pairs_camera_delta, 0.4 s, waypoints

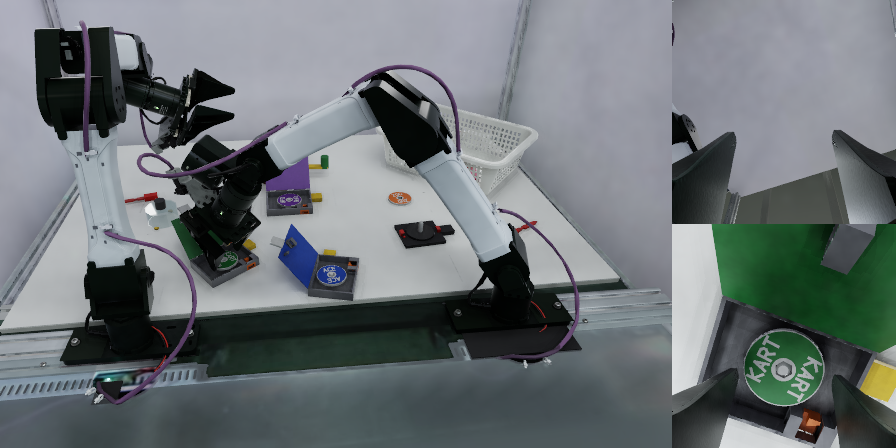R -217 55 945, -48 52 71, 50 -50 71, 68. L -214 -232 967, 86 21 46, -10 -82 57, 72. Camera 607, 0 -83 -56

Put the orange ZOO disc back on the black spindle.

R: position x=+35 y=-64 z=-38 rotation rx=+0.3 ry=-0.9 rz=+1.5 grip=+7 | L: position x=+0 y=+0 z=+1 rotation rx=-0.3 ry=+0.3 rz=+0.3 grip=+1
